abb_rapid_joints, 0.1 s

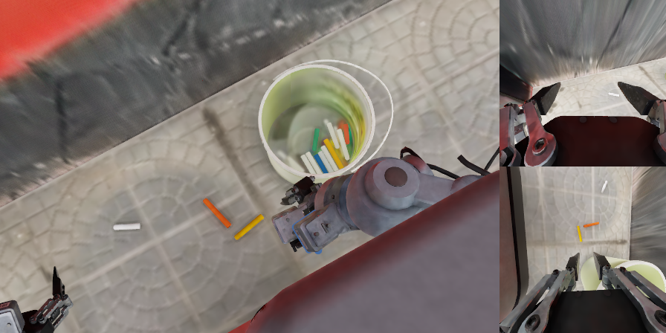R joints -85 55 -6 128 -59 -39 -60, 194 -69 184, 23 26 -94, 97 3 24, 27. L joints 118 -61 -49 -113 -24 6 15, 301 345 233, 80 -19 -57, -24 -97 -2, 101. Camera 115 48 1203, 17 -9 -98, -49 -87 0
T_ROB_R: MoveAbsJ [-85.1,55.0,-6.2,127.7,-58.8,-38.9,-60.5], vmax, fine, tool0;
T_ROB_R: g_MoveTo 27.3;
T_ROB_L: MoveAbsJ [118.3,-61.1,-48.6,-113.0,-24.0,5.7,15.2], vmax, fine, tool0;
T_ROB_L: g_MoveTo 101.4;

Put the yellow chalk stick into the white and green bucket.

T_ROB_R: MoveAbsJ [-78.2,62.8,-13.1,116.4,-66.8,-35.0,-64.8], vmax, fine, tool0;
T_ROB_R: g_MoveTo 26.3;
